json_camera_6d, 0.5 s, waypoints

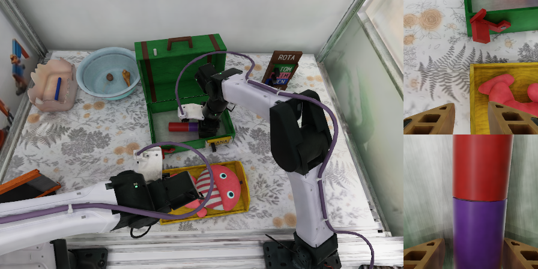R 1 -20 793, -30 49 82, -6 -87 50, 45. L -124 121 611, -13 -10 99, 99 -9 12, 27. Camera 702, 6 -48 -88
{"right": {"position": [0.001, -0.020, 0.793], "rotation": [-0.952, -0.101, -0.288, -0.059, -0.866, 0.497], "gripper": 0.045}, "left": {"position": [-0.124, 0.121, 0.611], "rotation": [-0.079, -0.991, -0.110, 0.989, -0.092, 0.117], "gripper": 0.027}}

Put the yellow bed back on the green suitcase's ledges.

{"right": {"position": [0.011, -0.068, 0.704], "rotation": [-0.941, -0.247, -0.233, 0.129, -0.895, 0.427], "gripper": 0.046}, "left": {"position": [-0.124, 0.121, 0.611], "rotation": [-0.079, -0.991, -0.110, 0.989, -0.092, 0.117], "gripper": 0.027}}
